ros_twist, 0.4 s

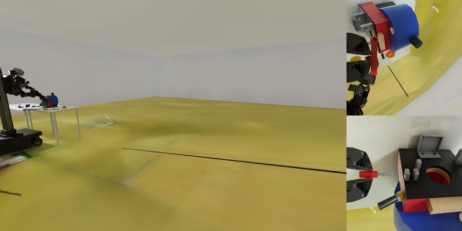R 382 -250 138, 70 21 -68, 71 -7 70, 13. L 345 90 384, 40 -83 -39, -47 -55 69, 8. Camera -1644 -3842 562, 90 38 -21, 39 -92 0

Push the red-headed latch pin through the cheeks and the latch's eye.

right_twist: {linear: {x: 0.001, y: 0.018, z: -0.002}, angular: {x: 0.01, y: 0.00, z: -0.01}}
right_gripper: {position: 0.000}
left_twist: {linear: {x: 0.023, y: -0.248, z: 0.026}, angular: {x: -0.49, y: 0.38, z: 0.35}}
left_gripper: {position: 0.000}
